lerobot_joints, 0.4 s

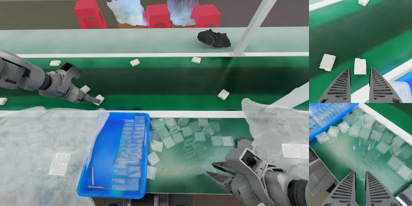R joints -126 -88 40 -133 81 -68 9, 362 -255 60, 24 27 -93, 71 -71 -2, 28. L joints 6 47 82 -71 -74 64 -9, 672 264 44, 34 -18 -92, -45 -89 0, 57. Camera 317 -57 585, 52 2 -85, 2 -100 -2
{"right_j1.pos": -126.4, "right_j2.pos": -88.3, "right_j3.pos": 40.4, "right_j4.pos": -132.9, "right_j5.pos": 81.2, "right_j6.pos": -68.0, "right_j7.pos": 8.6, "right_grip.pos": 23, "left_j1.pos": 5.6, "left_j2.pos": 47.5, "left_j3.pos": 82.0, "left_j4.pos": -70.8, "left_j5.pos": -74.5, "left_j6.pos": 64.3, "left_j7.pos": -9.5, "left_grip.pos": 48}

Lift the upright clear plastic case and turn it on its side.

{"right_j1.pos": -121.3, "right_j2.pos": -88.4, "right_j3.pos": 33.5, "right_j4.pos": -132.9, "right_j5.pos": 80.1, "right_j6.pos": -66.1, "right_j7.pos": 7.3, "right_grip.pos": 23, "left_j1.pos": 6.3, "left_j2.pos": 45.8, "left_j3.pos": 82.9, "left_j4.pos": -68.5, "left_j5.pos": -73.3, "left_j6.pos": 63.1, "left_j7.pos": -10.4, "left_grip.pos": 48}
